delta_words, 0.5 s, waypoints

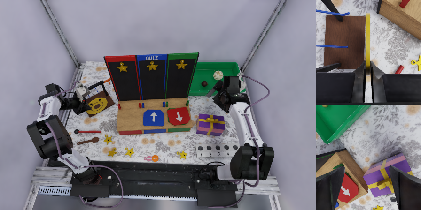R 307 810 504, 15 78 60, 77 29 -57, 85. L -371 878 506, 62 63 47, 61 0 -80, 6. Camera 999, 0 86 51, 100 -1 0

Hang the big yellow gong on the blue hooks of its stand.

R right 0 L right 11 up 9 away 11 tipaway 4 cw 2 tipright 5 close 6
